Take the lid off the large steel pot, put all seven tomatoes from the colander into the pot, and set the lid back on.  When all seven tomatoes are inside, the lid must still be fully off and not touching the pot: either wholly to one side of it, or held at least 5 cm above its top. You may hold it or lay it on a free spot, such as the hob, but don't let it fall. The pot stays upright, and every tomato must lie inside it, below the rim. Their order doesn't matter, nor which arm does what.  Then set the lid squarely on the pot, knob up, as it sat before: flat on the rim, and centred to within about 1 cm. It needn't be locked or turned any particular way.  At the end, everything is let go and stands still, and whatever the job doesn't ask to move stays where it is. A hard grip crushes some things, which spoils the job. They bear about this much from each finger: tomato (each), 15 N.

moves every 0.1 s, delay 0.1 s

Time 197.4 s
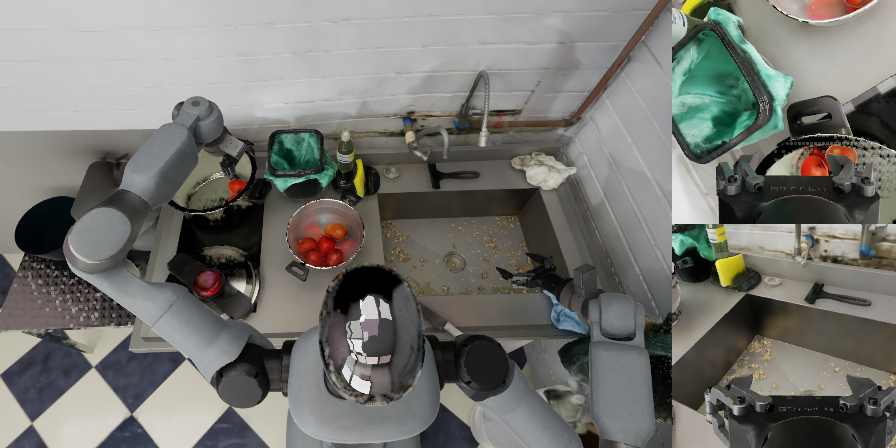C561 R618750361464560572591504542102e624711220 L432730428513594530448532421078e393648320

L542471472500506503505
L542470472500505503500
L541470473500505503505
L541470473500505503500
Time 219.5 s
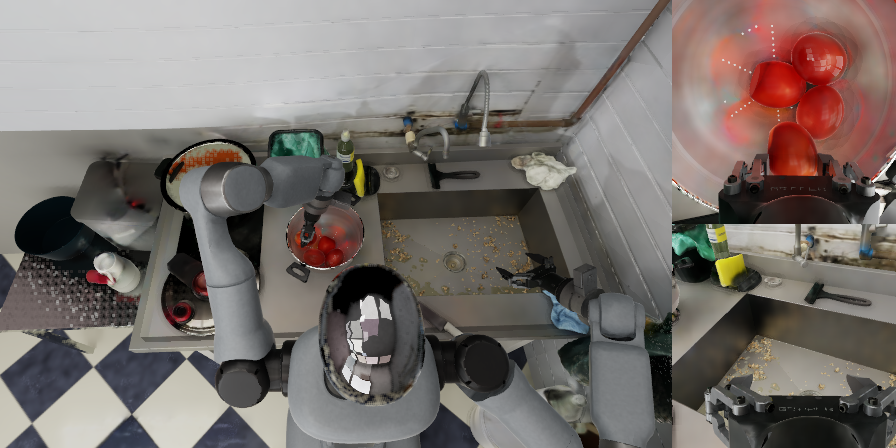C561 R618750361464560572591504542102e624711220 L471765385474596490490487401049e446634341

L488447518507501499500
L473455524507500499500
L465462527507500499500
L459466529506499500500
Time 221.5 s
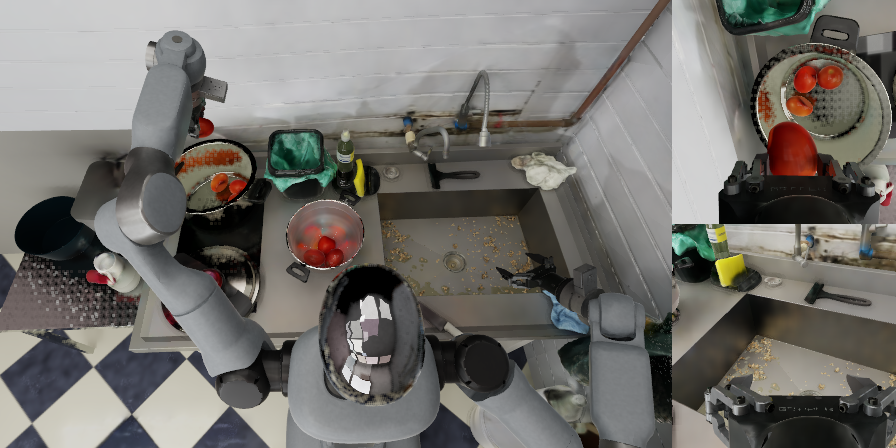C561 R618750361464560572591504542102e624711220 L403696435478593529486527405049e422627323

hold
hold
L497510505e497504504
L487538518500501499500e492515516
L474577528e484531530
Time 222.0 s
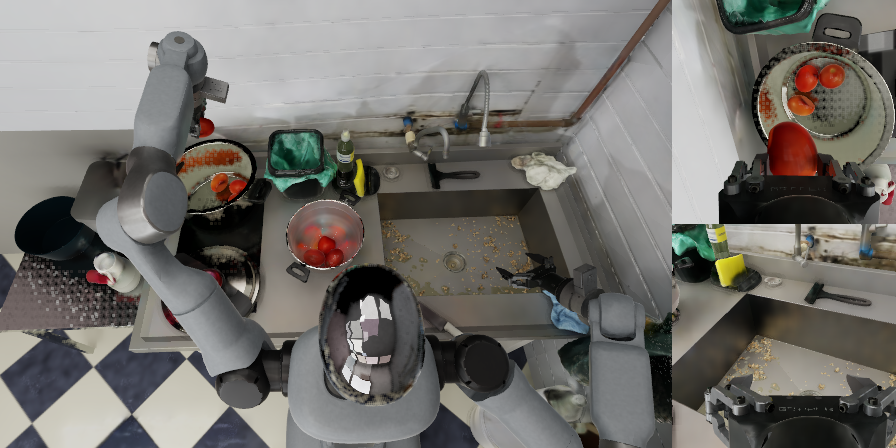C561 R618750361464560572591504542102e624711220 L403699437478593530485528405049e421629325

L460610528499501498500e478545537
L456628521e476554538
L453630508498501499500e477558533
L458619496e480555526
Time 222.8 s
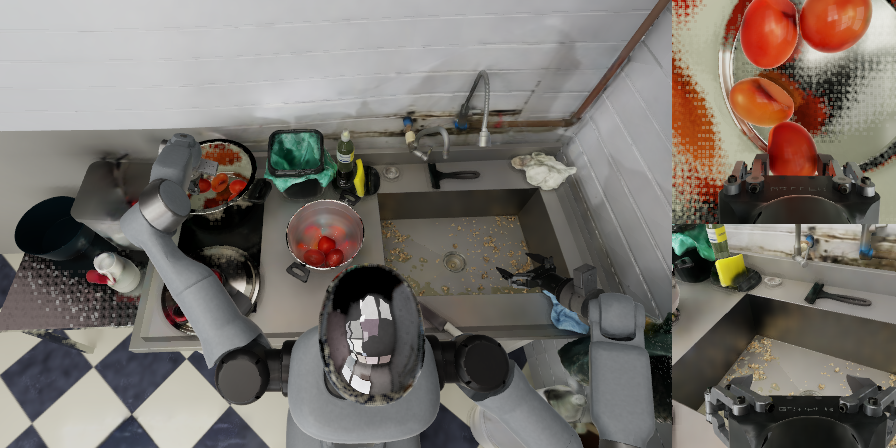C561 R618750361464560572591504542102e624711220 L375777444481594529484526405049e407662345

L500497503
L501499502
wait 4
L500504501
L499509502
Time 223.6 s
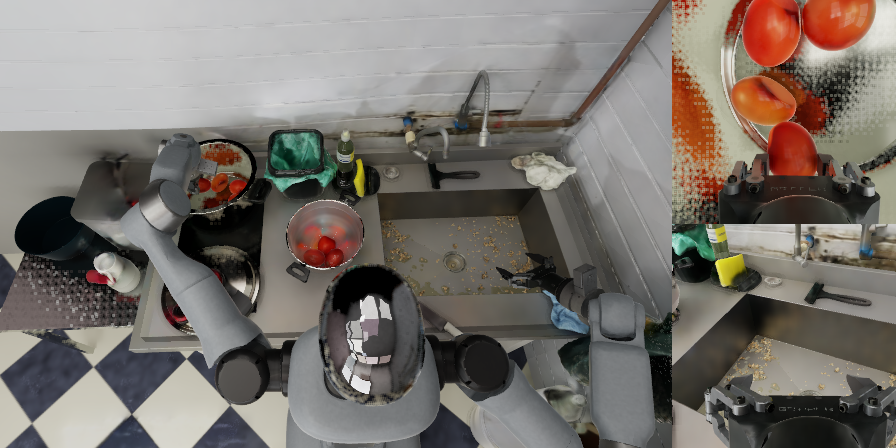C561 R618750361464560572591504542102e624711220 L375777445481594529483526405049e407663345

L499513501
L499513502
L500508501500500500514
L501504500500500499513
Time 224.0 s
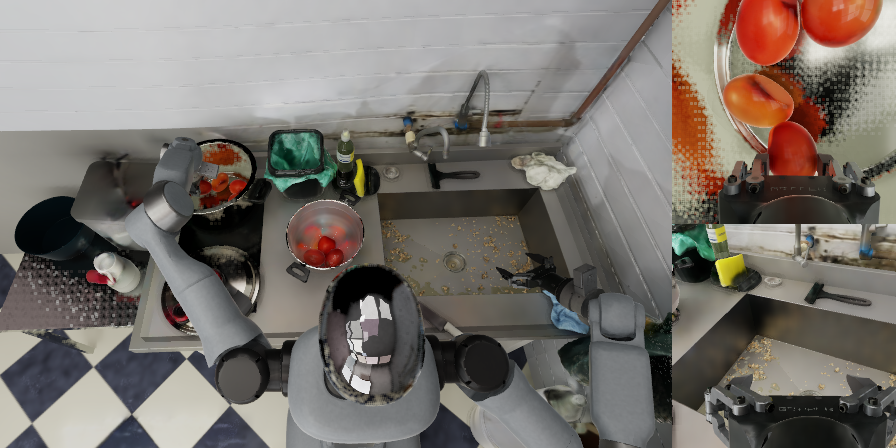C561 R618750361464560572591504542102e624711220 L374782446481594529483526405051e407665347

L502488498500500499509
L503474494
L509461490500502500500
L515458485499503500500
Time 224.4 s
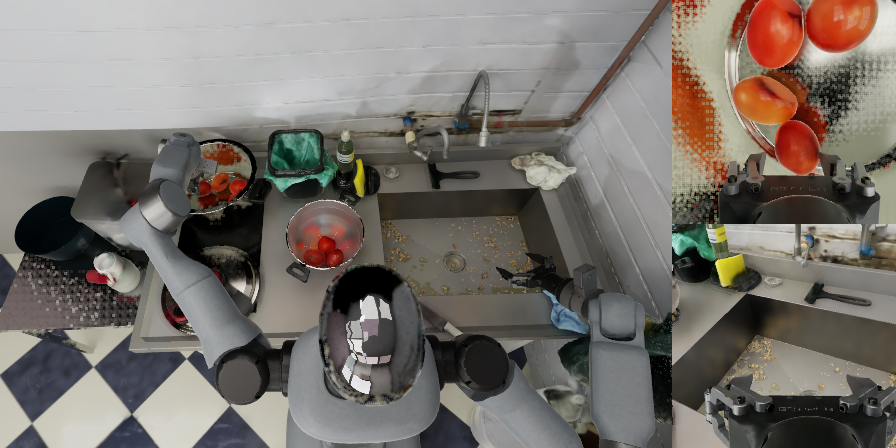C561 R618750361464560572591504542102e624711220 L376774445482594530483527405061e407661344

L527464481499505499500
L536470479499507499500
L542475476498508499500
L543474477498508499500
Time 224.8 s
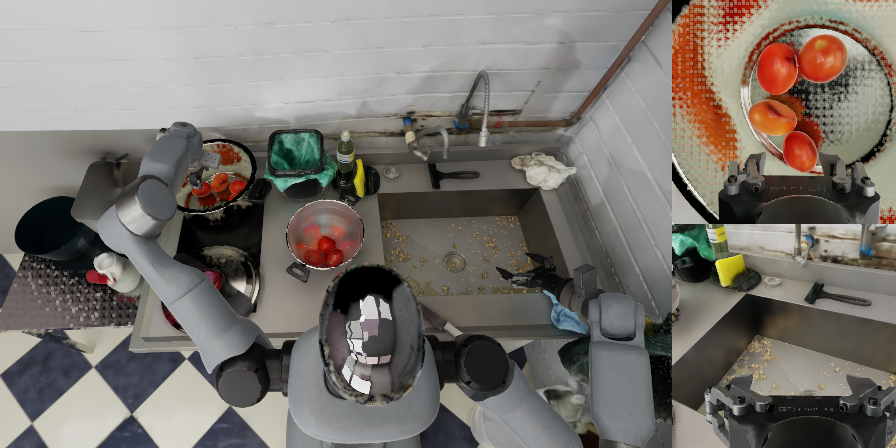C561 R618750361464560572591504542102e624711220 L388758439485594531475527407061e407647335

L543474478498507499500
L542473478499507499500
L544473478499508499505
L543473478499508499505
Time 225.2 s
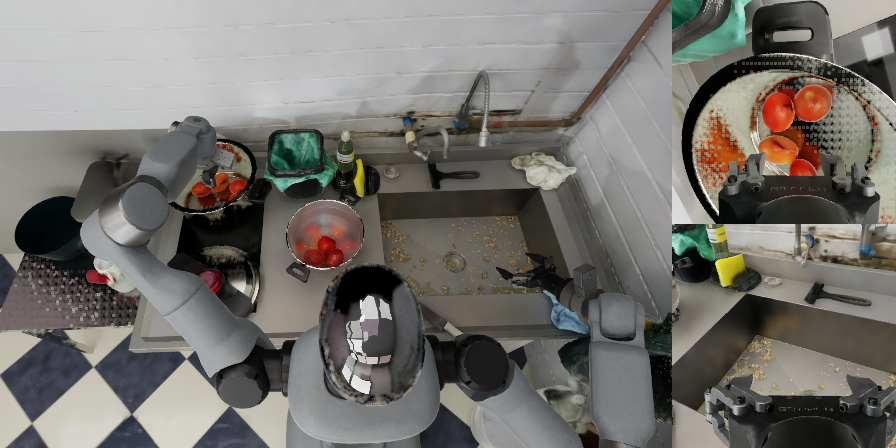C561 R618750361464560572591504542102e624711220 L405746431490594532466527410062e409637325

L543473479499508499500
L543472479499508499500
L543472479499508499500
L543472479499508499500
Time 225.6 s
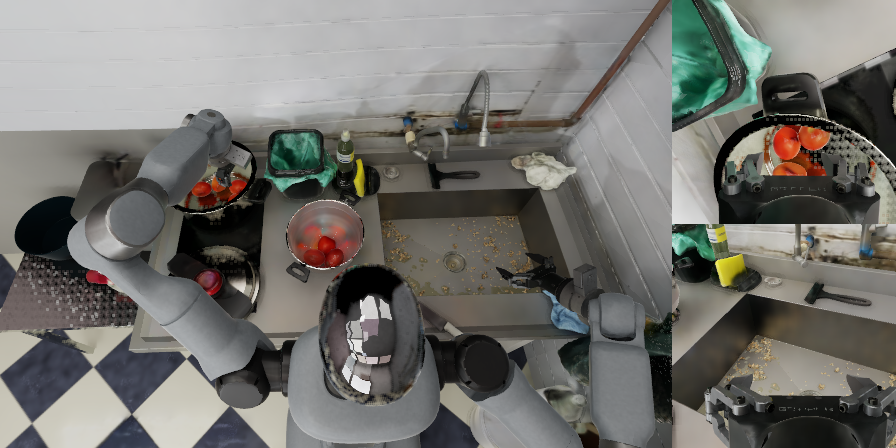C561 R618750361464560572591504542102e624711220 L423734424495595532456527414066e412629317

L542473479499508499500
L542472479499508499500
L542472479499508499500
L542471480499508499500
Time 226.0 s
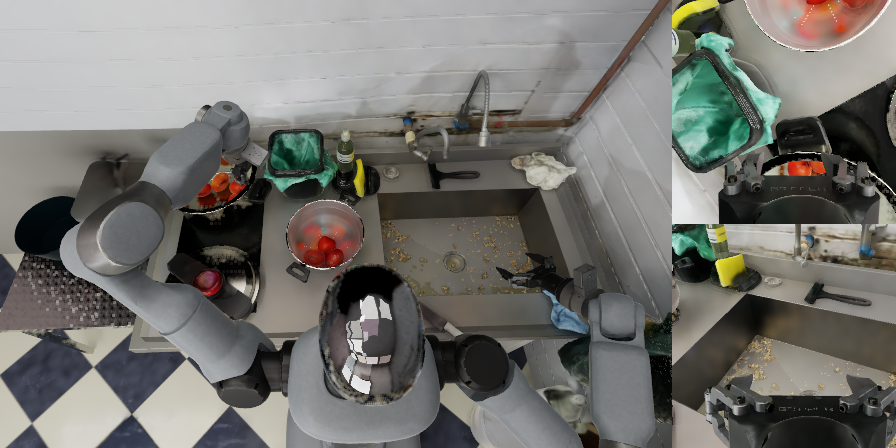C561 R618750361464560572591504542102e624711220 L440721416500595531447527419066e415623310

L542472480499508499505
L541471481500507499505
L541471481500507499500
L541471481500508499500
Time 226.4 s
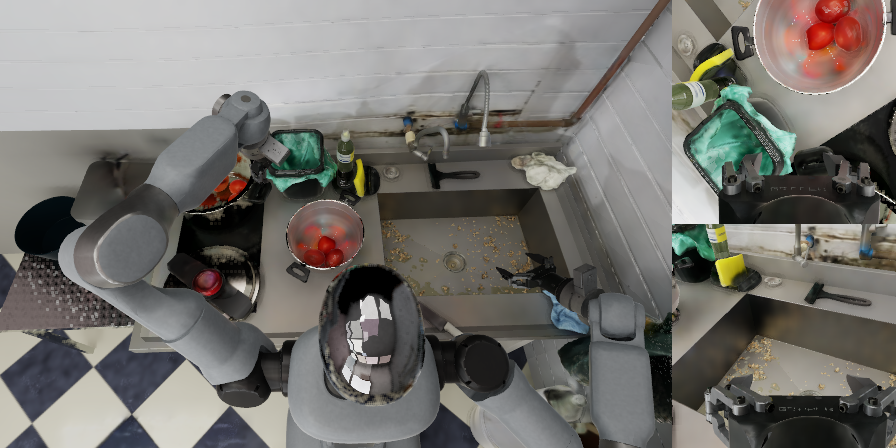C561 R618750361464560572591504542102e624711220 L458709408505595531439527425070e419619304

L536475483500507500500
L530478486500506500500
L516488492499503500500
L503496498
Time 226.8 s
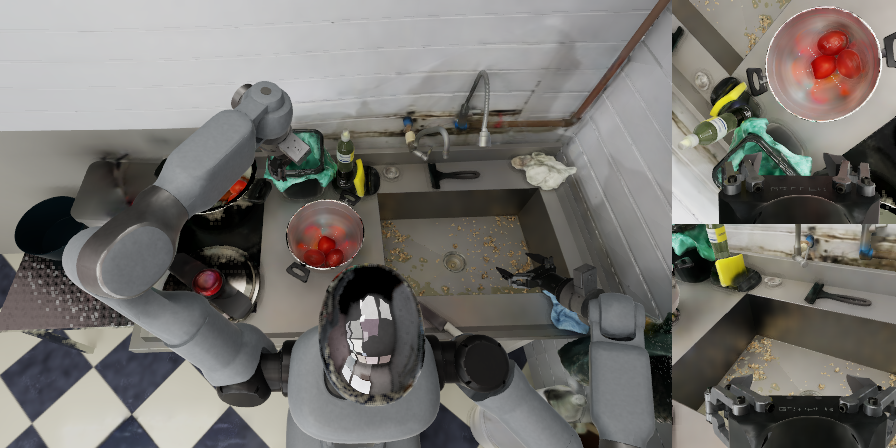C561 R618750361464560572591504542102e624711220 L472699402509595530433528431070e423616301

L498501500
L499502499
L499502499
L499502499
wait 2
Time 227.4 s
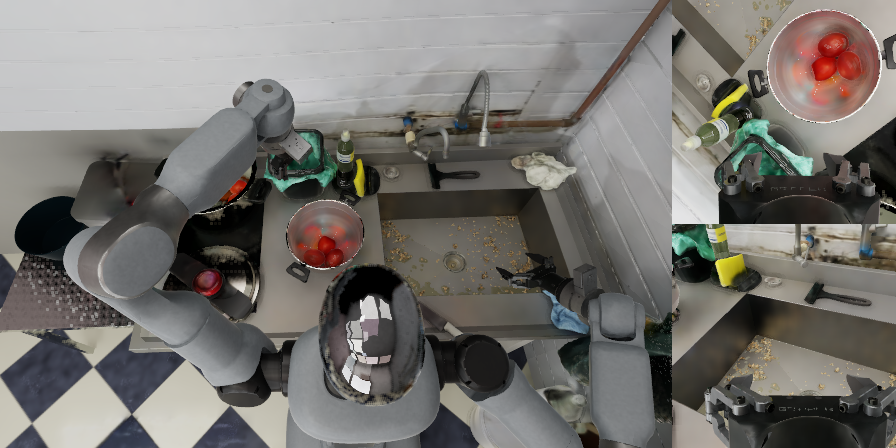C561 R618750361464560572591504542102e624711220 L472699402509595529433527431070e424616301

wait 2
L501510503500502501500e501501506
L505535508498508505500e507504522
L511570508494517510500e516510543
L519598500490524512500e524517559
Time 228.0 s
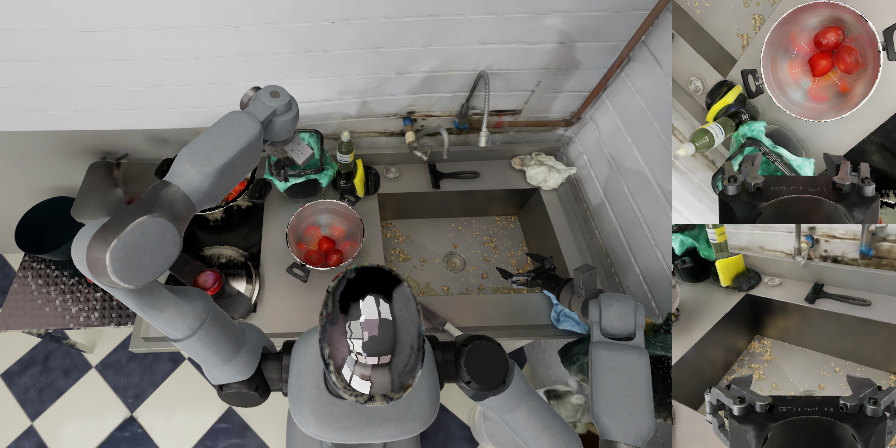C561 R618750361464560572591504542102e624711220 L473709404506596527426522437070e426618308

L526614486486529511500e527526566
L529616469483531508500e528534566
L529606455482529504500e525537557
L524582453485523502500e520533543
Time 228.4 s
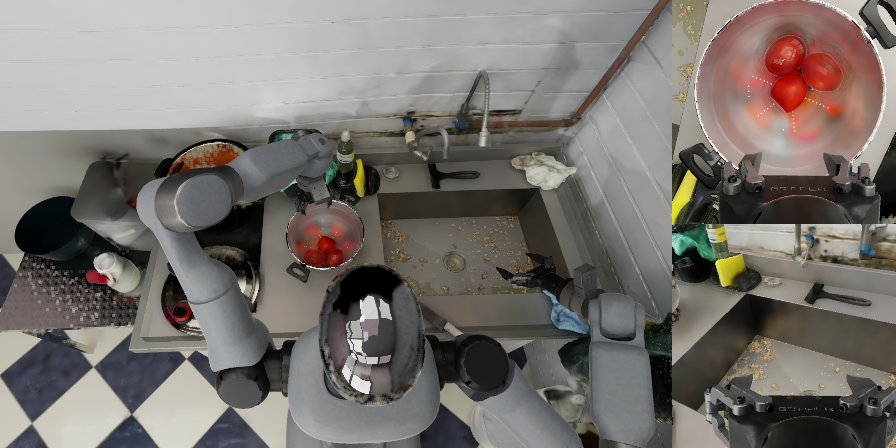C561 R618750361464560572591504542102e624711220 L483754398499600507404501471070e436628332

L515549466490514501500e513522526
L507518486496506500500e505509510
L503502499
L503499501
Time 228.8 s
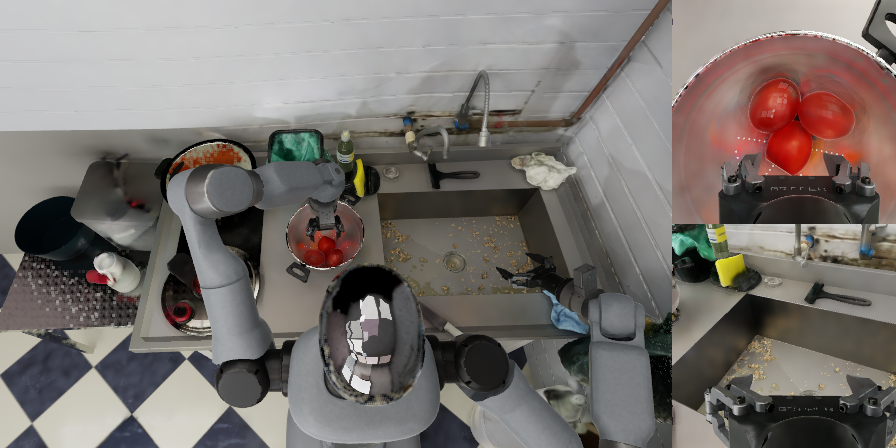C561 R618750361464560572591504542102e624711220 L488772386498600495401497488070e440636342

L502499501
L502499501
L502499501
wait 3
L500504500500506500500
L500508500500512499500
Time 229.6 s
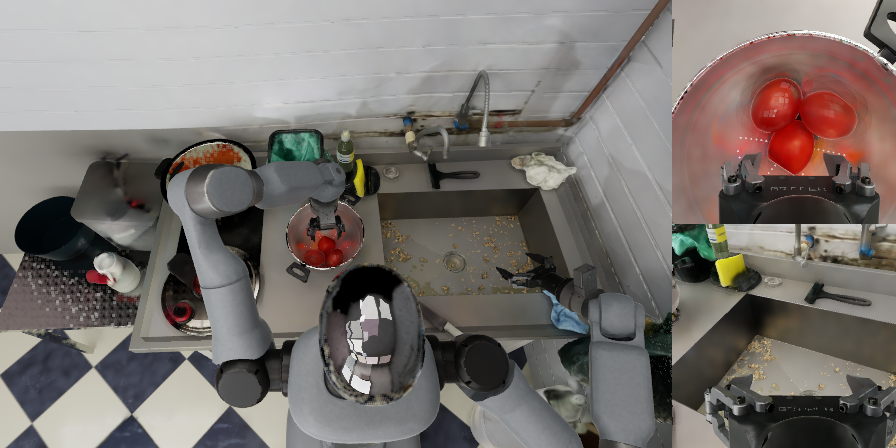C561 R618750361464560572591504542102e624711220 L488772387498600495401498490070e440637343

L500511497499513499500e477521512
L500511497499513499500e472525513
L502512496499507499500
L502512496
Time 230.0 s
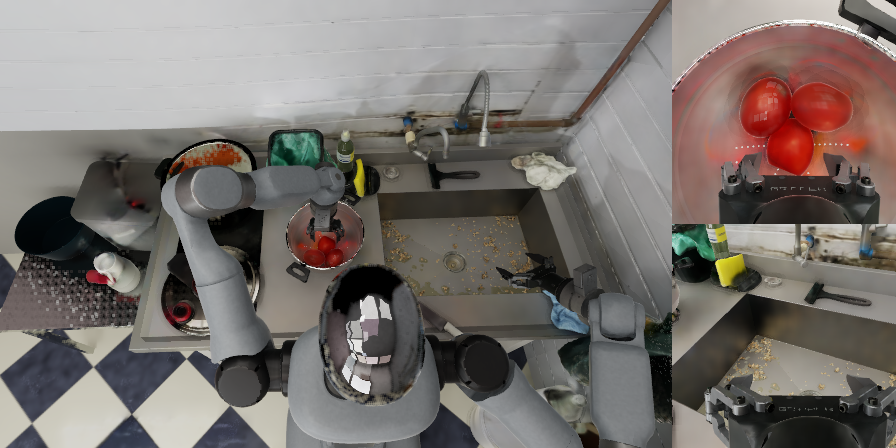C561 R618750361464560572591504542102e624711220 L488776387498600496400498508070e433643346

L500512498e490516508
L499512498e487519509
L500512498499500499495
L500512498499500499495
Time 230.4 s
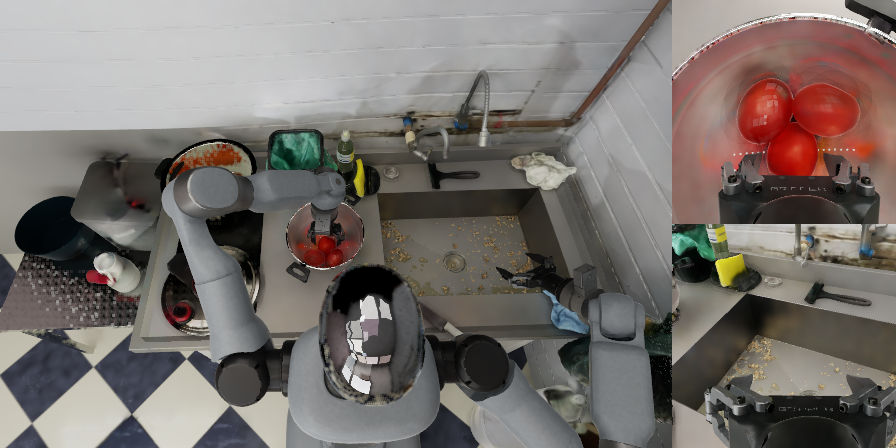C561 R618750361464560572591504542102e624711220 L488780386498600495400498509070e430649349

L499507499500499500493
L499503500500499500493
L499501500500500500493e496504501
L499501500500500500493
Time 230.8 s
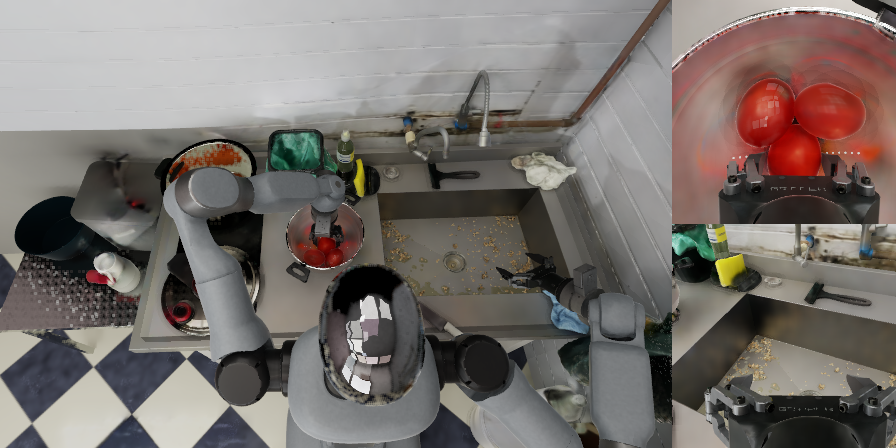C561 R618750361464560572591504542102e624711220 L488783386498600495400499509061e430650350

L499501499500500500493
L500500499500500500493
L500500499500500500493
L500500499500500500493
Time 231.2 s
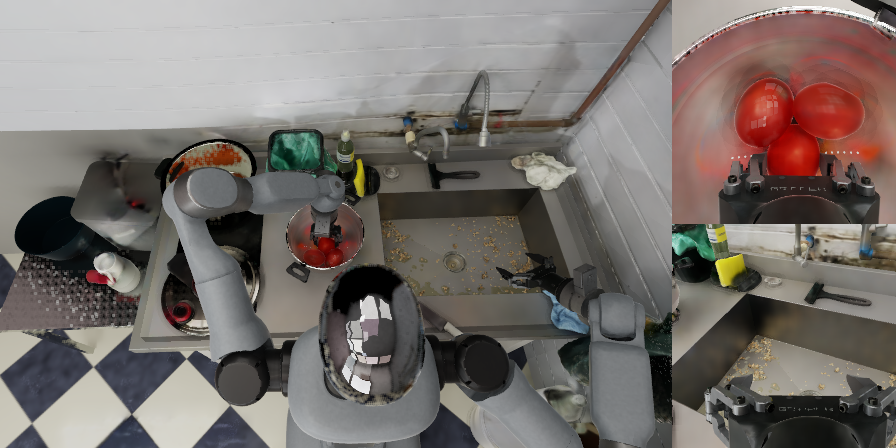C561 R618750361464560572591504542102e624711220 L488783386498600495400499509055e429651350

L500501499500500500493
L500500499499500500495
L500500499499500500506
L497486504
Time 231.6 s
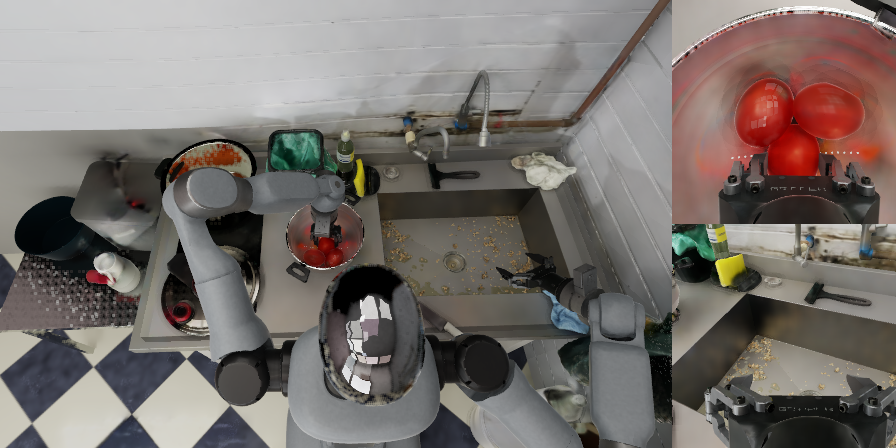C561 R618750361464560572591504542102e624711220 L488783386498600495400499509054e429651350

L495472508
L494454514503495500500
L495445514505490500500e486477478
L489445515506486500500e481479475
